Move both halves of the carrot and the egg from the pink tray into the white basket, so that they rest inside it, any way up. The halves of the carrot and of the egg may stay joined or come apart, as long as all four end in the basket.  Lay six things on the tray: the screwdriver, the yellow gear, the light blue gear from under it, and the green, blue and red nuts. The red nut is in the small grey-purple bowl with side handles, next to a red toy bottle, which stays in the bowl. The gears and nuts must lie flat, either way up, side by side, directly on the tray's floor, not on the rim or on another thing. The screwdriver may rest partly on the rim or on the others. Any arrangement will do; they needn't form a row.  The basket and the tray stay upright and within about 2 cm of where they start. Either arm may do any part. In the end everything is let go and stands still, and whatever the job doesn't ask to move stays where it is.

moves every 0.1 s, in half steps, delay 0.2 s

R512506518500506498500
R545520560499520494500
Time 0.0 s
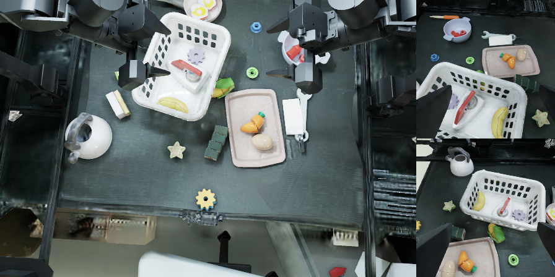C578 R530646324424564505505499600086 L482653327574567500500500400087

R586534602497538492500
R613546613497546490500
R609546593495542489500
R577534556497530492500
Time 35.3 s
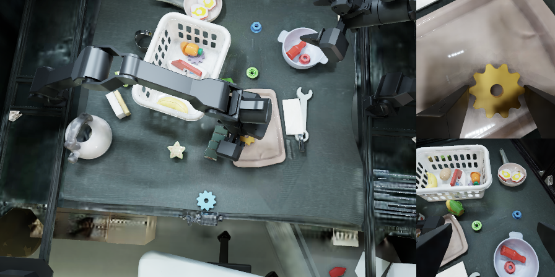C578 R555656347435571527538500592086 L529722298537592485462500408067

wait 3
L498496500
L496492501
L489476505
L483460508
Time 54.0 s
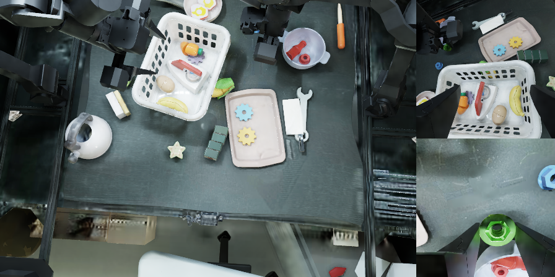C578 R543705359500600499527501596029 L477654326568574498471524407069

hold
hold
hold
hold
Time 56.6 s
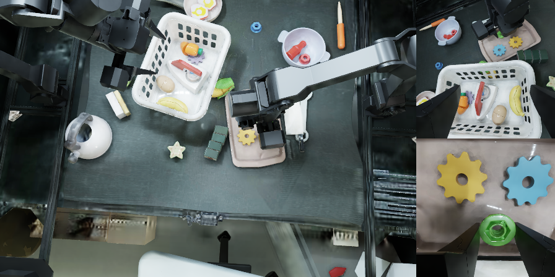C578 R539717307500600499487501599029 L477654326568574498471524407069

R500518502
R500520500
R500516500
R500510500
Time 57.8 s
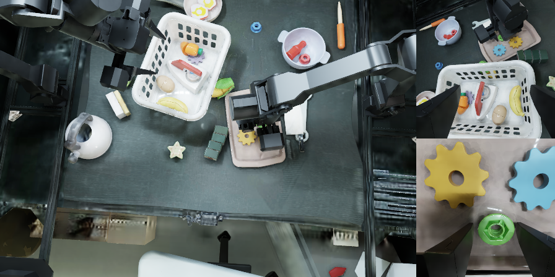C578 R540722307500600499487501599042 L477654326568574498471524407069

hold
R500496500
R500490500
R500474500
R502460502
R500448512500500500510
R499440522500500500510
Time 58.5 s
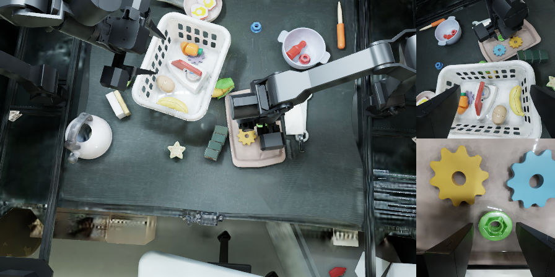C578 R539717307500600499487501599042 L477654326568574498471524407069

R502436533500500500505
R501436538
R501444538
R502452534
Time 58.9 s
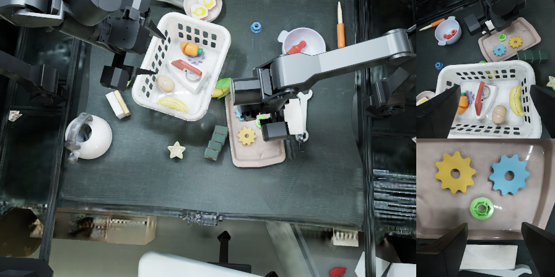C578 R540705313500600499487501599052 L477654326568574498471524407069

R500474518
R499490504
hold
hold
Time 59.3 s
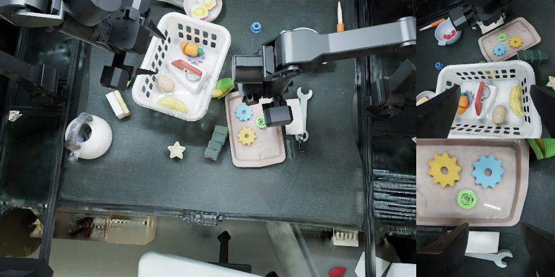C578 R539699317500600499487501599052 L477654326568574498471524407069

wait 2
R496504514500508500500
R482512546500526502500
R468520595501548506500
R464528641503568510500
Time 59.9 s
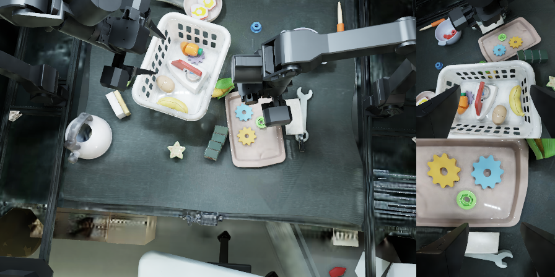C578 R538700321500600499494501600052 L477654326568574498471524407069

R474536672503580510500
R492538690505586511500
R512538693505584511500
R528534675505576511500
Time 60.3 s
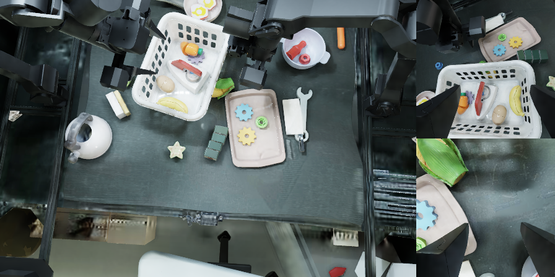C578 R533707353494600503545500589052 L477654326568574498471524407069

R535528638505560509500
R526518584503538504500
R512506534502516502500
R501500506
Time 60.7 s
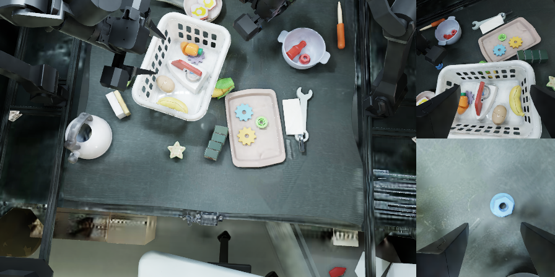C578 R539713382491599510579501562052 L477654326568574498471524407069

hold
hold
hold
hold
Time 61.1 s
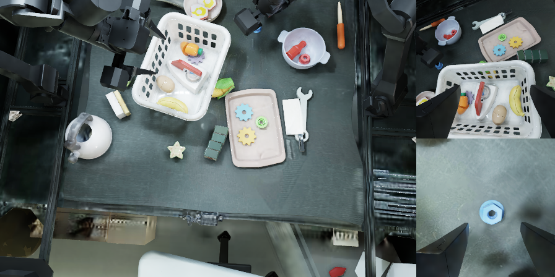C578 R539713382491599510579501561052 L477654326568574498471524407069

R500512502
R498524502
R496532501
R498526502
R498524502
R498520502
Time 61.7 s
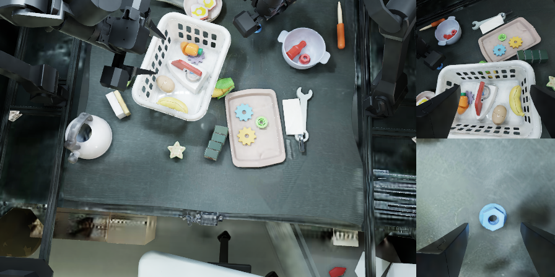C578 R539718383491599510579501561052 L477654326568574498471524407069

R498518502
R498516502
R500510502
R500506500
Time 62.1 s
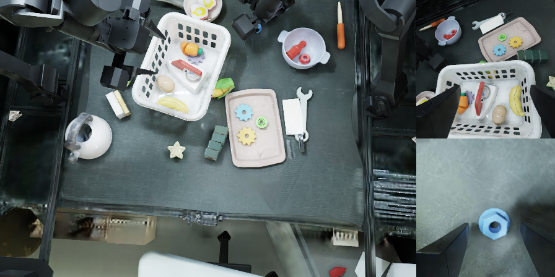C578 R538722383491599510579501561052 L477654326568574498471524407069

R500504498500498500460
R500502500500498500460
R500500500500500500472
R498500500500500500490
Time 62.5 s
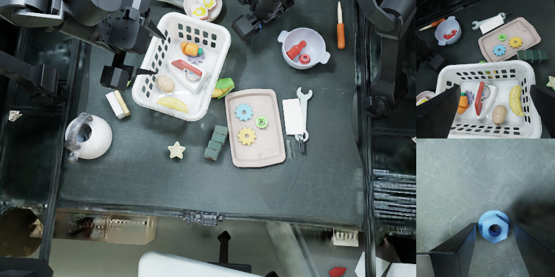C578 R538722383491599511579501561021 L477654326568574498471524407069

R498500500500500500491
R500500500500500500491
hold
R500496498
R500490498
R502478498
R502466496
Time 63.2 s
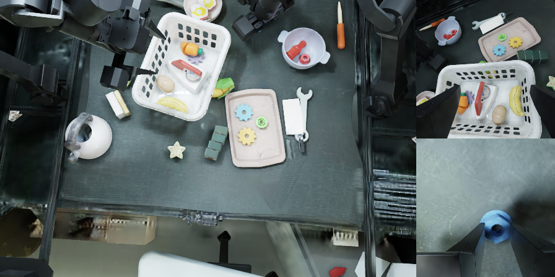C578 R538722383491599510579500561020 L477654326568574498471524407069

R504456488
R507452481
R506450469
R505448464
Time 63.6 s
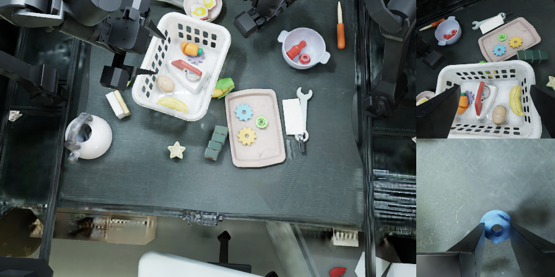C578 R539714381491599510579501561020 L477654326568574498471524407069

R504456466
R504460470
R502478482
R499492494
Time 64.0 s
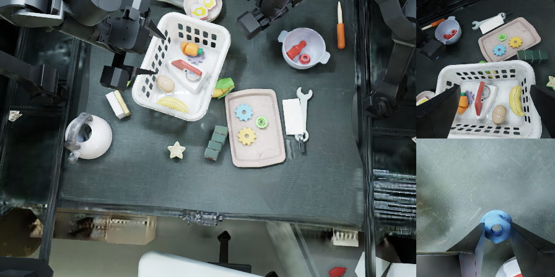C578 R540705374491599510579500562020 L477654326568574498471524407069

hold
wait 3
R496502485500494500490
R483512445500474500490
R475524396498452500490
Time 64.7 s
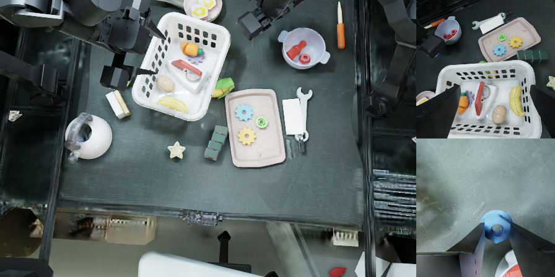C578 R540703373491599510579500562020 L477654326568574498471524407069

R474532356498432500490
R487536335500422498490
R505540333500420498490
R519536349500428500490
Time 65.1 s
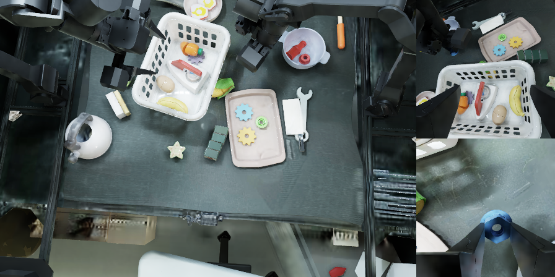C578 R535709347488599506546500589020 L477654326568574498471524407069

R525528382500442502490
R521518428500462500490
R509508473500484500490
R502502496
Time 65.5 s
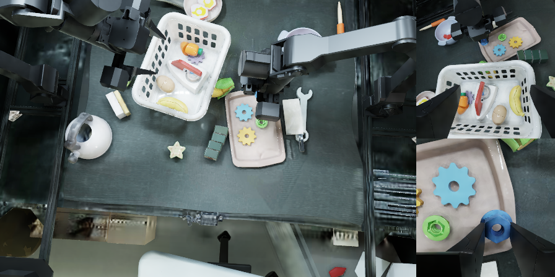C578 R540715322487599500506501600020 L477654326568574498471524407069

hold
hold
hold
R500514498
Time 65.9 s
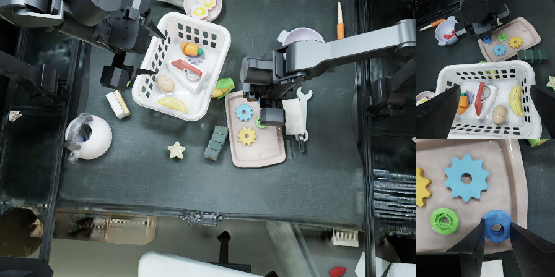C578 R540715322486599500504501600020 L477654326568574498471524407069

R498524498
R500528498
R498524500
R498518500
R498516500
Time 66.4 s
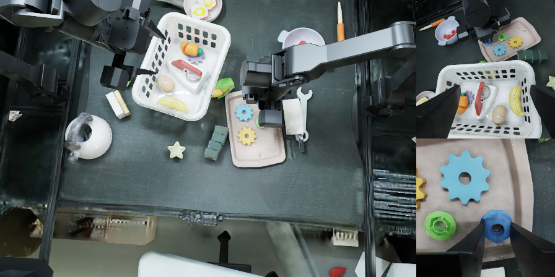C578 R540719322486599500504501600020 L477654326568574498471524407069

R498510500
R500508500
R502506500500500500516
R500502500500500500516
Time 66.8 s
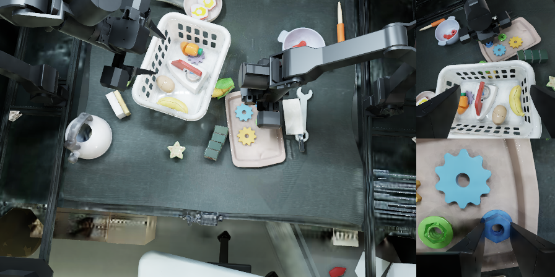C578 R539721322486599500504501600020 L477654326568574498471524407069

R500502500500500498512
hold
hold
hold
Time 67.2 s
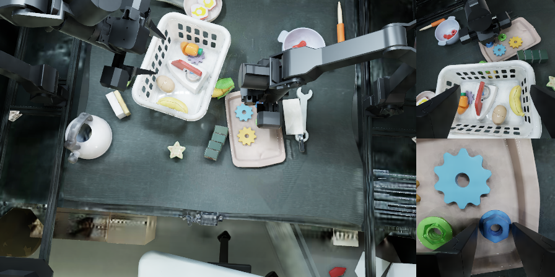C578 R539722322486599500504501600033 L477654326568574498471524407069

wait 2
R502494500
R502490500
R504474501
R504462501
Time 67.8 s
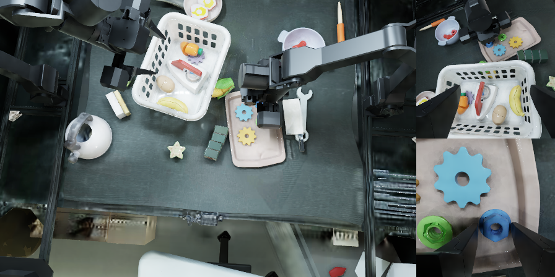C578 R539721322487599500504501600033 L477654326568574498471524407069

R515448506500500502511
R525442513500500500511
R529438522500500500506
R533438524
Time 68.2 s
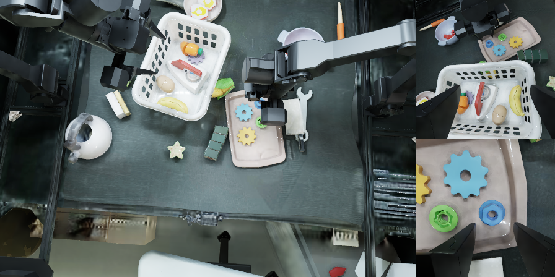C578 R542711323486599500505501600046 L477654326568574498471524407069

R533446522
R529452522
R516472514
R505490505
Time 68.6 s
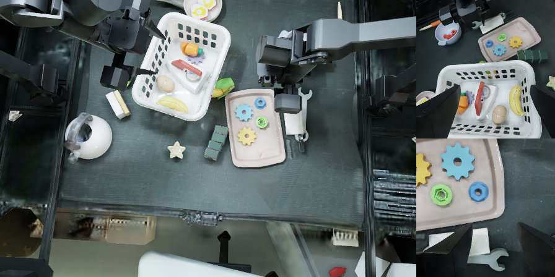C578 R548700328486599500505501600044 L477654326568574498471524407069

hold
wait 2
R505504509500506498500
R518512537497522490500
R540524568494542481500
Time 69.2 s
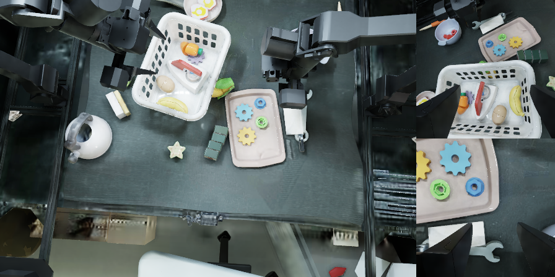C578 R549699329486599500505501600044 L477654326568574498471524407069

R559530588489558472500
R575532592488568470500
R584530585486568470500
R584526569485564474500
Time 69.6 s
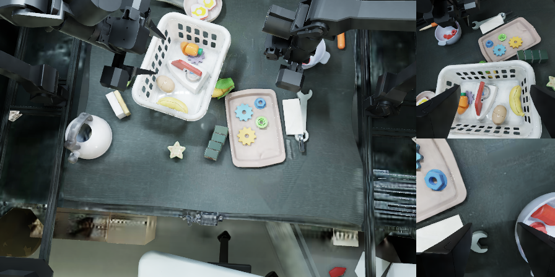C578 R560704345502600496541502591044 L477654326568574498471524407069

R570518549487552478500
R545510528492534487500
R517504510497514496500
R504502501
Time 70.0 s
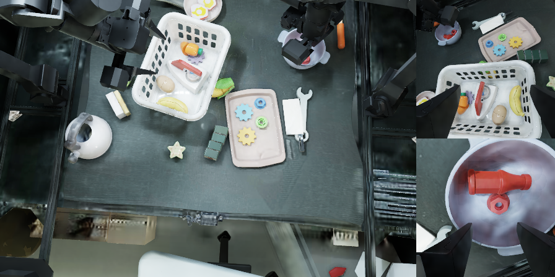C578 R573708356514598485572500569044 L477654326568574498471524407069

hold
hold
hold
hold
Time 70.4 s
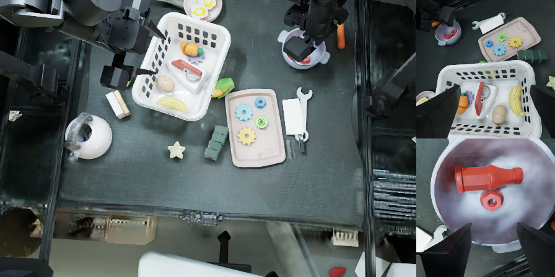C578 R574708356514598484573501569044 L477654326568574498471524407069

R500512500502498500500
R500524502504500502500
R500530502505500505500
R498518502
R500518502504500502500
R498524502505500505500
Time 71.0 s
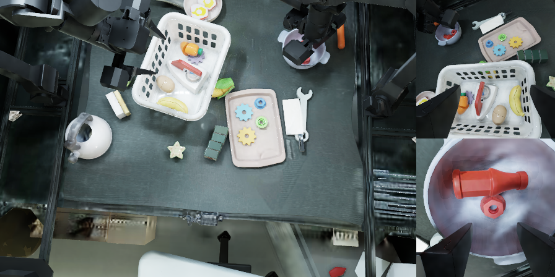C578 R573713356511598487572501569044 L477654326568574498471524407069

R500530500505500505500
R498518502
R500516502
R500518502
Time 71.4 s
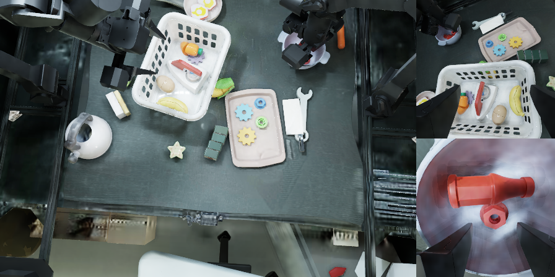C578 R573717356509599489572501569044 L477654326568574498471524407069

R504518499
R500514502
R500510502
R500508500
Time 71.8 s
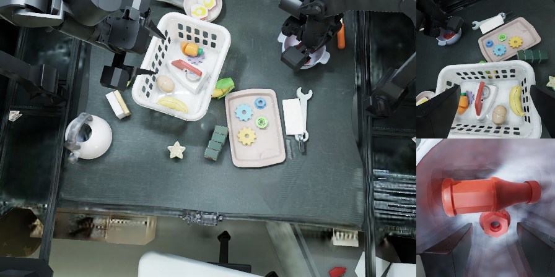C578 R573720356509599489572501569044 L477654326568574498471524407069

R500502500500500500466
R500500500500500500466
R500500500500500500479
R500500502500500500490
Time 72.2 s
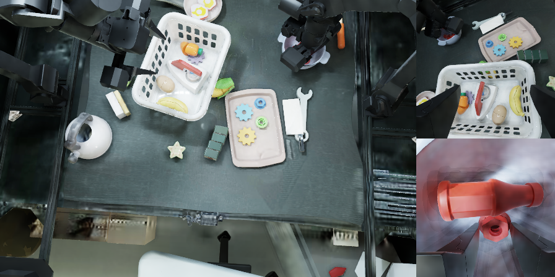C578 R573721356509599489572501569020 L477654326568574498471524407069

R500500502500500500491
R500500500500500500491
R500496500
R500490500
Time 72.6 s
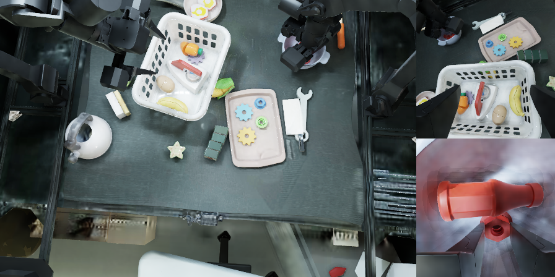C578 R573721356509599489572501569020 L477654326568574498471524407069

R500472500
R500458498
R495444489
R491438477
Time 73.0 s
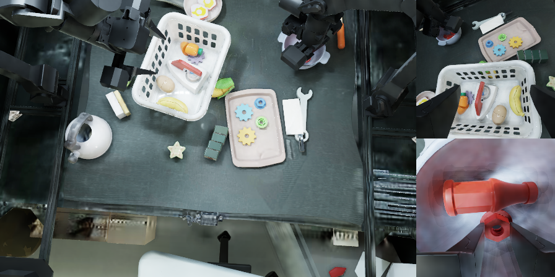C578 R573716356509599489572501569020 L477654326568574498471524407069

R482434467
R481434461
R482440463
R486448468
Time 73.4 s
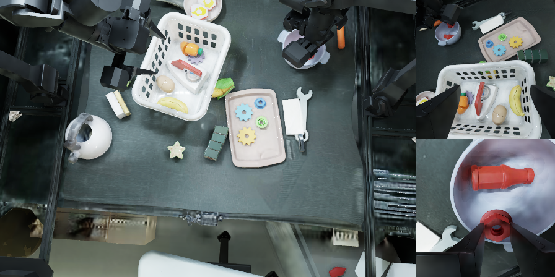C578 R570704351509599490572501570020 L477654326568574498471524407069

R492472483
R495490493
hold
hold
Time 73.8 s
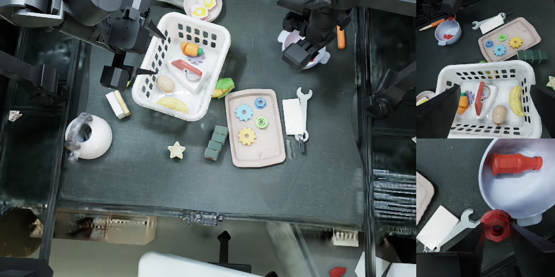C578 R569697346510599490572500569020 L477654326568574498471524407069

hold
R492502497
R474506485
R448512463500502502490
R425518440500504502490
R412524416502504502490
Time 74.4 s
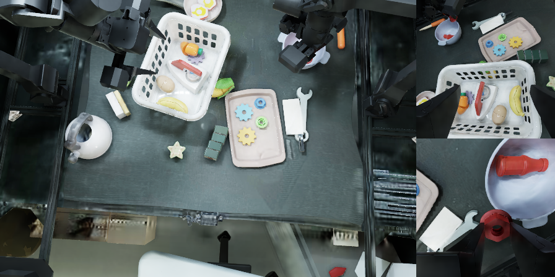C578 R564698343509599490572500569020 L477654326568574498471524407069

R409530394502504502490
R413536374500504502490
R427538360498504500490
R444540352498504500490
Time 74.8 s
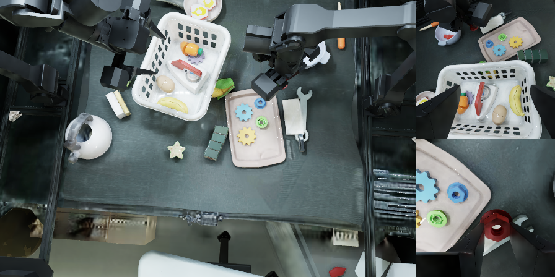C578 R546705323508599490574500567020 L477654326568574498471524407069

R462538354498504500490
R478534370496504499490
R489526400
R496516439
